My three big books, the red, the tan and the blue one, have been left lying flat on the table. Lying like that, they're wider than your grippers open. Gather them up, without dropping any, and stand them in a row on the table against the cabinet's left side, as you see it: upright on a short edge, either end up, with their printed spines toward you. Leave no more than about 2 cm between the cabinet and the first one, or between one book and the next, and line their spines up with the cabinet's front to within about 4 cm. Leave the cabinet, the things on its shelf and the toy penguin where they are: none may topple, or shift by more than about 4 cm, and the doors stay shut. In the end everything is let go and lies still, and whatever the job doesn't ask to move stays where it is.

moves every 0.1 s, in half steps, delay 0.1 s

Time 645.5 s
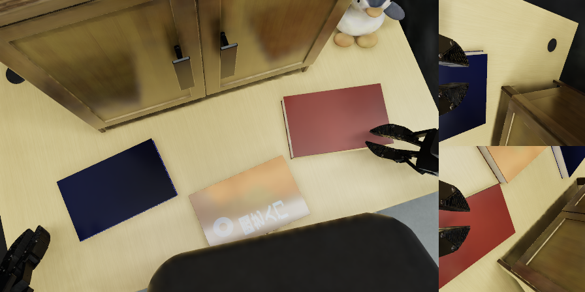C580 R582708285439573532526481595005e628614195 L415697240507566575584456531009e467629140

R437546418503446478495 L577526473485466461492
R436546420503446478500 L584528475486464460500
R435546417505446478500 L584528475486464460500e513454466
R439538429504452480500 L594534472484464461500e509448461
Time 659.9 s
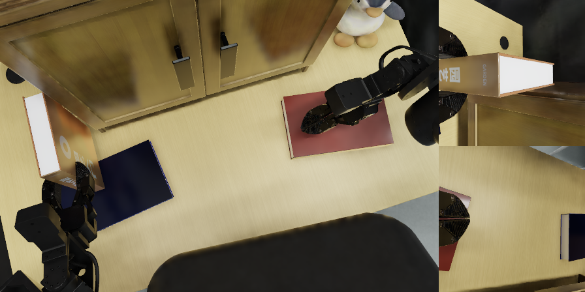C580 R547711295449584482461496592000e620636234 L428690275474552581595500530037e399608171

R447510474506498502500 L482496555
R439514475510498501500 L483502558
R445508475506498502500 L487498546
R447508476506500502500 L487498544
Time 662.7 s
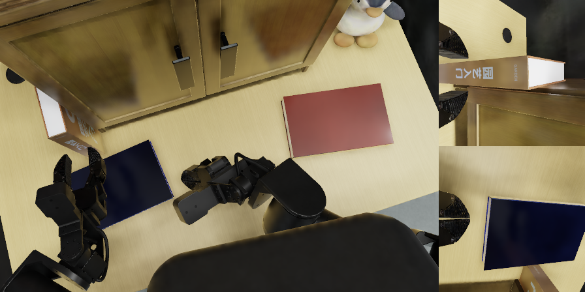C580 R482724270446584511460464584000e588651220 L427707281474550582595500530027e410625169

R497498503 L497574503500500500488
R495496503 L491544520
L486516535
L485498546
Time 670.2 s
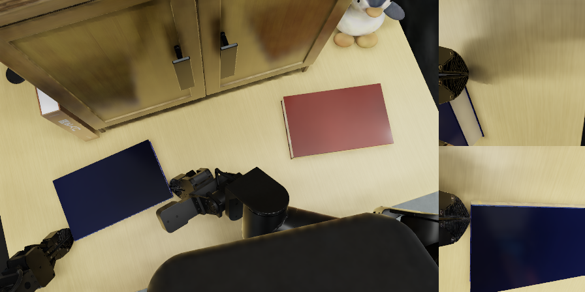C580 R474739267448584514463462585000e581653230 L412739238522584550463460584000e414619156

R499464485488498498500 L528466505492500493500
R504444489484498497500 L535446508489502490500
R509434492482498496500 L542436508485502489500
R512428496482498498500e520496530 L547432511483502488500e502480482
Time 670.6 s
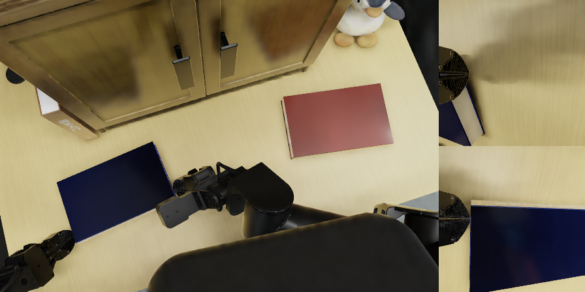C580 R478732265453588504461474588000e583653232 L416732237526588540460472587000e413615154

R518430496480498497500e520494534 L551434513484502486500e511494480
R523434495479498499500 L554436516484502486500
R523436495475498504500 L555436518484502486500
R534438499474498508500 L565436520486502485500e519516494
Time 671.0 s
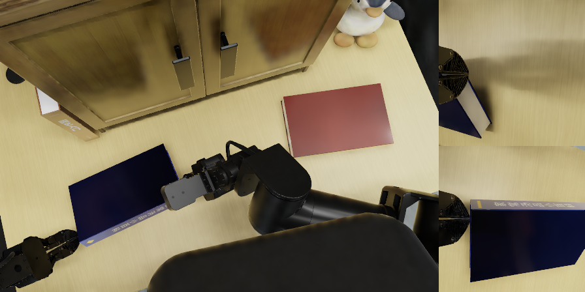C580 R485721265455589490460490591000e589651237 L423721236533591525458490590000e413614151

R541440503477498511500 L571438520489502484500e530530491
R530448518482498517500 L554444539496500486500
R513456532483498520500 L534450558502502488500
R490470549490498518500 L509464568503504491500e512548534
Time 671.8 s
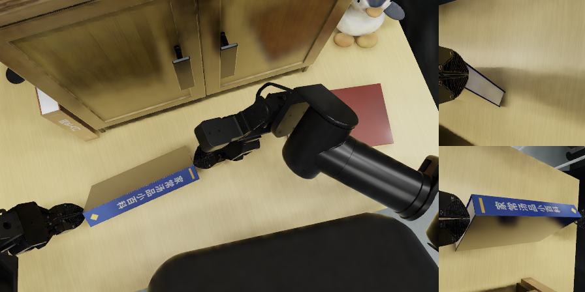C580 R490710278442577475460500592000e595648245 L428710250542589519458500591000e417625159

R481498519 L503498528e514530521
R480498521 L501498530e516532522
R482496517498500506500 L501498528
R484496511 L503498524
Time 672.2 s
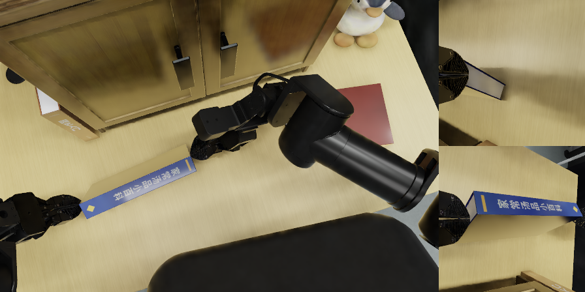C580 R488710283441576474460500592000e593648247 L426710255542589519458500591000e418628162

R485498508 L506498519
R485498506 L507498517
R486496504 L505498516
R486496504499498504500 L506498515
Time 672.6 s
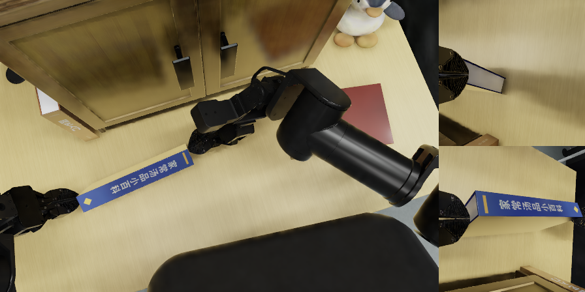C580 R487711285440576474460500592000e591648249 L425710257542588519458500591000e417630165

R487496502 L506498513
R490496499 L509498509e508510507
R491496495 L511498506e509510505
R492494493 L511498506
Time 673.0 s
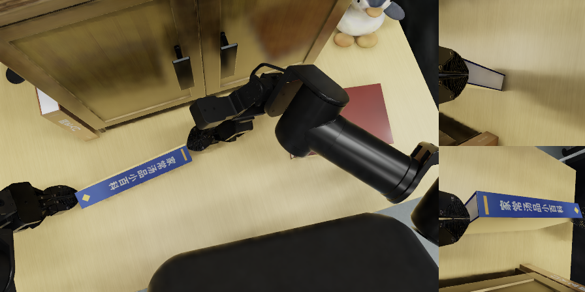C580 R486711286440576474460500592000e590648250 L425710258542589519458500591000e417630166

R492494493 L511496506
R492496493 L511496506
R491496495 L511496506
R491496495 L511496506
R492496493 L511496506
R494496494 L511496506
R494496494 L511496506
R492496493 L511496506
R494494494 L511496506
R494494494 L511496506
R487496506 L505498516
R482496515 L502498526
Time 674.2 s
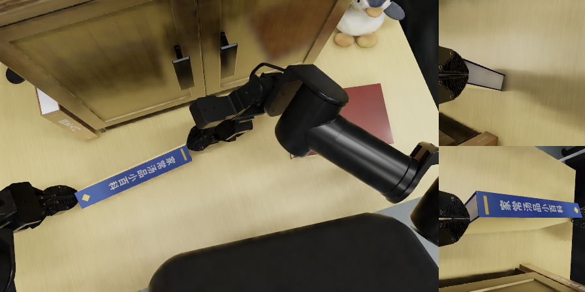C580 R486711287440575474460500592000e590648250 L424711259542589519458500591000e418631167

R484498518 L501498528
R489498507 L506496519
R491498503 L508496515
R490498505 L507496517
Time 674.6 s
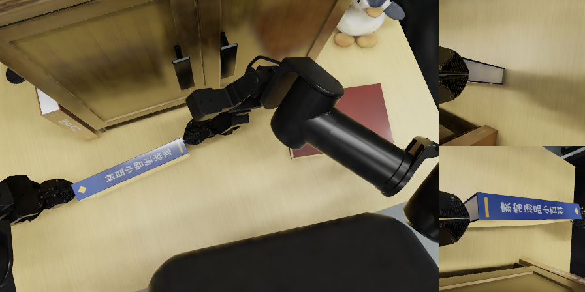C580 R484711290440575474460500592000e587648253 L423711262542589519458500591000e417632170

R489498507 L507498517
R490498505 L507498517
R490498505 L507496517
R488498504 L507496517
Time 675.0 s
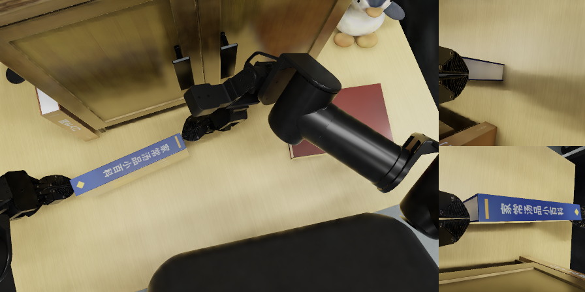C580 R483711293440575474460500592000e586648254 L422711264542589519458501591000e416633172

R491498501 L508496513
R492496497e503496511 L511496510
R494496494e503496509 L512496508
R496496494 L513496506
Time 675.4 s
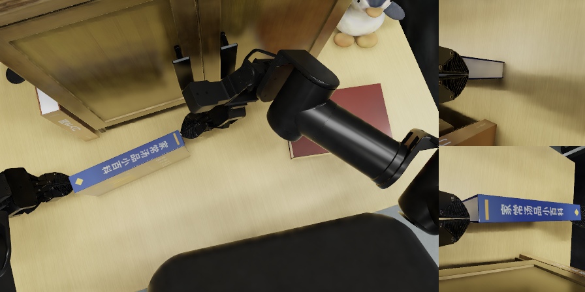C580 R483711293440575474460500592000e586648255 L421711265542589519458500591000e416633173

R494496494 L513496506
R494496494 L513496506
R496496494 L513494506
R496496494 L513494506
R494496494 L513496506
R494496494 L513496506
R496496494 L513496506
R496496494 L513496506
R494496494 L513494506
R494496494 L513494506
R508496501 L505494497504502495540
R523496508 L500494487504502495540
R535498514 L492496480501500496540
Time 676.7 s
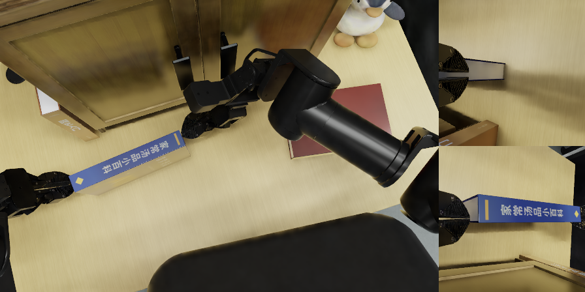C580 R484710293439574473459500591000e588647256 L422711264545587520459500591024e416632172

R546504520 L484498478501500498540
R581512516505506497500 L494496492502498501538
R610514511510508495500 L508498503500498500527
R635522507511510493500 L538498519501500498514
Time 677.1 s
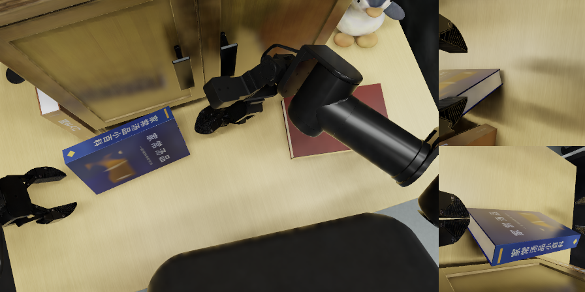C580 R497711296439575477461497592000e598644253 L421710262545587520459500591070e417632170

R633518504511510493500 L556498529503500499505
R640520504511510491500 L572496537
R638518504513510494500 L575496540
R640520504513510494500 L579494541
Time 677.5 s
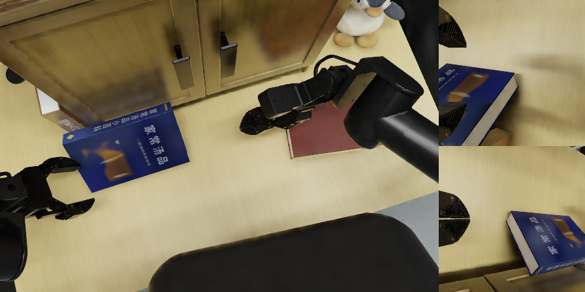C580 R523714297439578488467489594000e616636245 L434711267545587520458501591074e420636172

R640520502511510491500 L577494540
R640520502511510491500 L559494532
R640518502511510491500 L542494525
R643520501511510491500 L518496515500500500460e487496513
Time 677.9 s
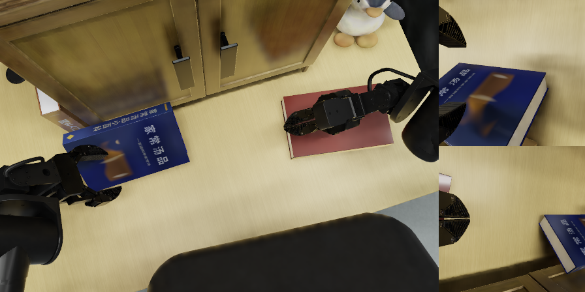C580 R548716298441581499474481595000e630625237 L445711273546587520458500591074e423639176

R643520501511508491500e540446467 L508496509500500500460e480490508
R645522500509508491500e532452468 L496496505501500503460
R645520502511510491500 L501496504502500501460
R644518504511510491500 L501496503500500500463
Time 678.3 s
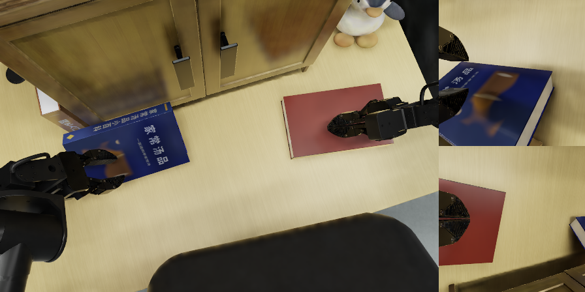C580 R574719299444582510479474594000e637615232 L447711274545587521458500591026e422639177

R643520501509510491500 L499498502500500500474
R642520503511510491500 L499482502502500501490
R642518503511510491500 L499466502
R630516501509508491500 L490458492507508511500e472474482
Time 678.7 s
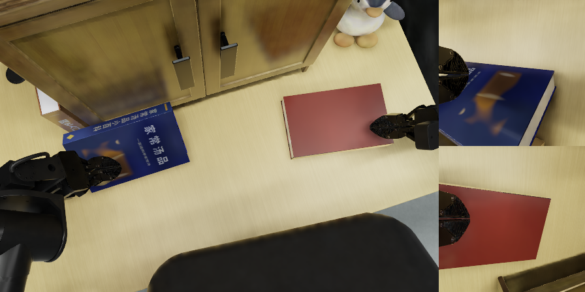C580 R600722300447582521485466593000e639611229 L447707274545587521459500591000e420637176

R617514503509508492500 L482456484514514521500e462460468
R581510504506506494500 L476462471519522532500
R554508503504504495500 L476470465522526537500
R525502502 L477472461522528537500
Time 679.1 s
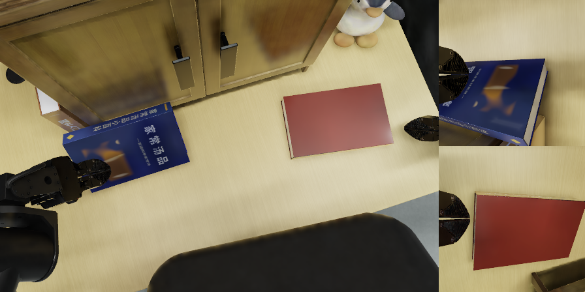C580 R616724300451583527488462592000e639611230 L442699270530591528474480594000e414628169

R515502501 L479472461520528536500
R506500502 L477476461520528536500
R504502501 L477478461520530536500
R504502499 L480482458518532535500
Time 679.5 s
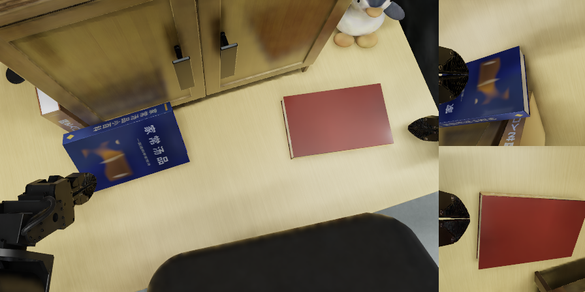C580 R618724300451583528488462592000e639611230 L436694264511591539502461592000e408614160

R504500499 L480484460515532537500
L482490458513530536500
L484492461515530537500
L486496460513532538500
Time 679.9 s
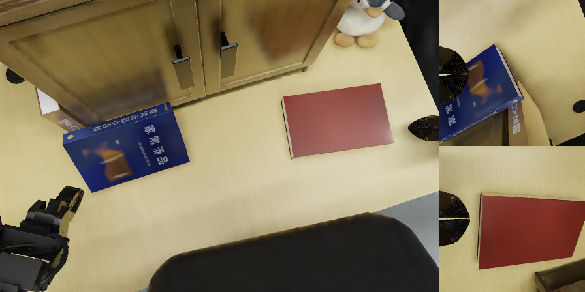C580 R618724300451583528487462592000e639611230 L431690258496586550534454582000e406602153

L486498460511530537500
L486500466511530537500e520472466
L486504466511528537500e521480469
L482510473512528540500
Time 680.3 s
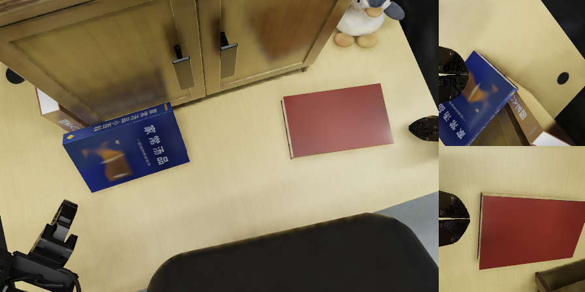C580 R618724300452583528487462592000e639611230 L428688253485577561564460566000e408596147

L485518476510528539500
L485524482510526539500
L482524490512524540500
L480526504513524538500
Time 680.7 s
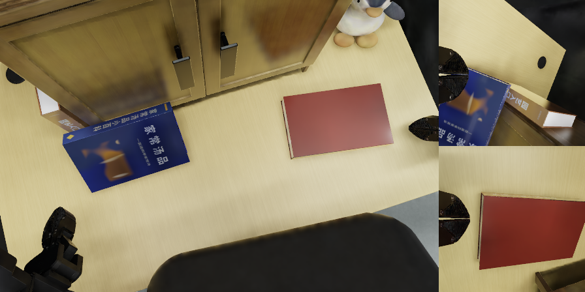C580 R618724300452583528487462592000e639611230 L425691250477565572585478547000e411597145

L479528514513524538500
L475526530513520532500
L475524538510516527500
L478512535508512520500
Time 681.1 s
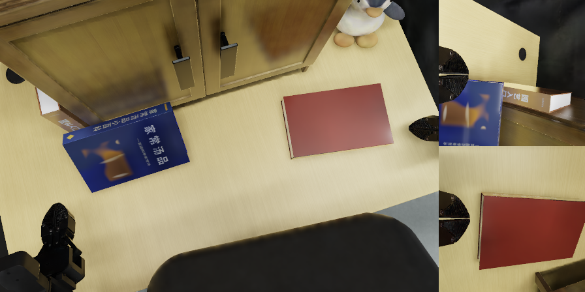C580 R618724300452583528487462592000e639611230 L421696255475553581595496532000e414604145

L486508523505506510500
L494504511e511512497
L499502504e510506495
hold
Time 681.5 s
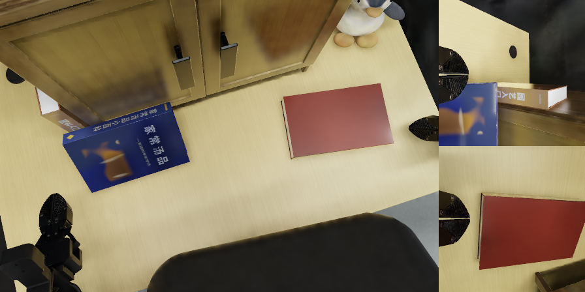C580 R618724300452583528487462592000e639611230 L420698258475550583596499529000e415608146

L496498501
L496498501
hold
hold
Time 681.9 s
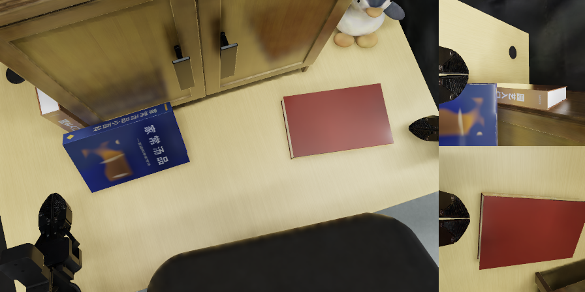C580 R618724300452583528487462592000e639611230 L419697258475550583596500529000e415608146

hold
R483496501 L499502504497496495500
R465490499502498501500 L496504505496492488500
R423476496506494502500 L495506515494486473500
R396470491509494503500 L491510522491478463500
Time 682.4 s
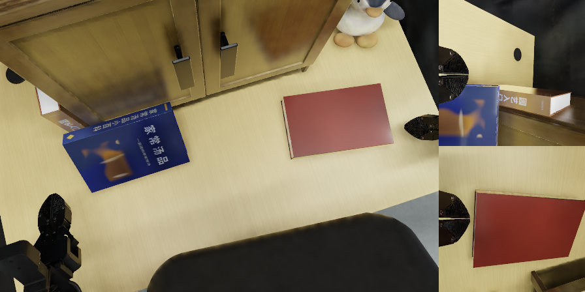C580 R611722301452583528486461591000e640609227 L418700258475556579593490536000e415609147

R371464489511494506500 L488508530490476459500
R368466490508494507500 L489506532491474457500
R363470492510492508500 L487504532490474459500
R363476494511492506500 L489506532491474457500
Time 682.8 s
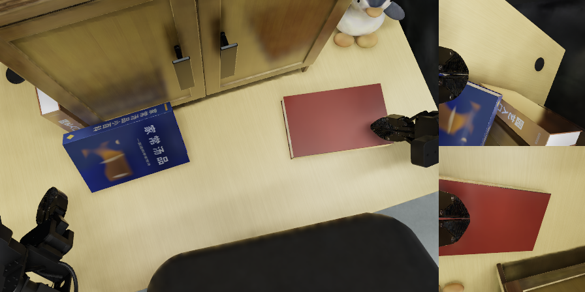C580 R587716300449579532483454587000e639610219 L416703262481570569577467555000e413610150

R359484493509494505500 L487506534491474457500
R357488499510494508500 L483506532489474458500
R355490498510492508500 L481506532489474458500e499528523
R357490499510492508500 L481508532490474459500e502532526
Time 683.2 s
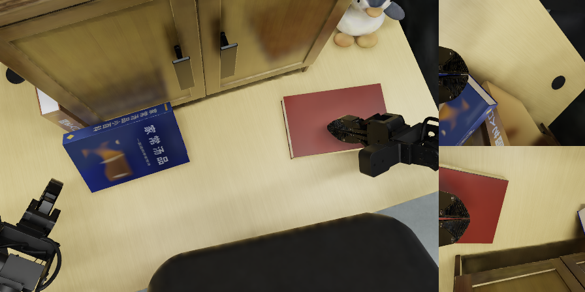C580 R560714299446576535480447582000e634618217 L415706267493580559550452571000e411614155

R355488500510494508500 L481508532491472457500
R357490499510494508500 L484510530489472456500
R353488498510492508500 L481510532490472459500
R357490499509492505500 L484512530489472458500
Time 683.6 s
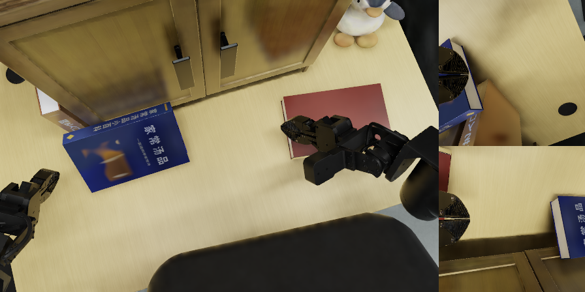C580 R533713299442572539478440577000e623631217 L412708272508585553517447583000e411620161

R358492503508494507500 L487514527487474456500
R363494505506496506500 L486512529489474456500
R375500509503496503500 L487512527492476461500
R378498512 L490510524492478466500
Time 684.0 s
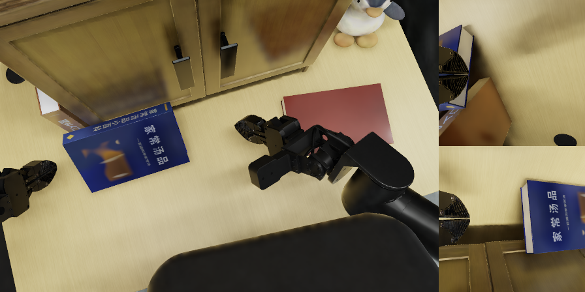C580 R507713300439569540476436573000e608643220 L409711277525584549485454587000e410625169

R396500516 L494506517494484475500
R409502514 L496504511496492486500
R437504511 L500502506498498493500
R458500507 L503500503
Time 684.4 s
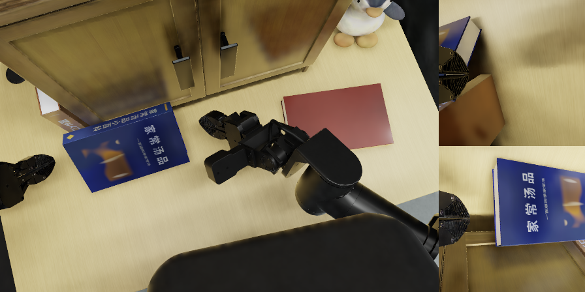C580 R490713303438568540477436573000e596649224 L408713279532582548472460587000e411628173

R480500502 L504500501e511510499
R492500499 L504500501e511510499
L501498504
L499496504
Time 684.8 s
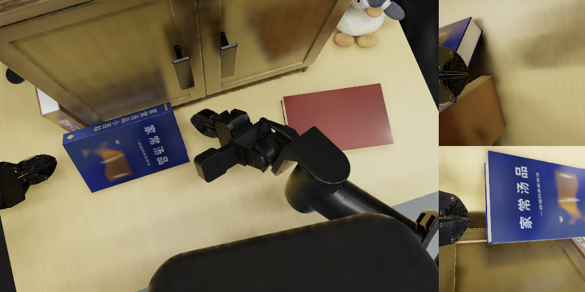C580 R488714303438568540477436573000e593650225 L409713279533581548472460587000e412629174

hold
hold
hold
hold
hold
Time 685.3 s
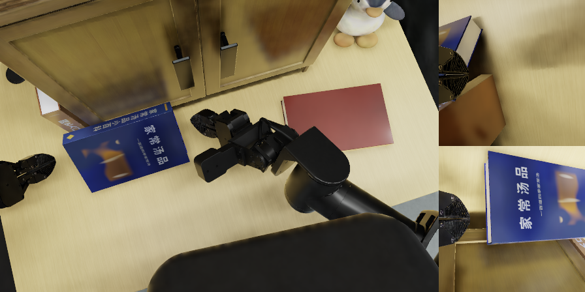C580 R488714303438568540477436573000e592651225 L409713279533582548472460587000e412630174

hold
R490504505 L504506508
R481508513 L508512515
R478510516 L513516519
R478510516 L513518519
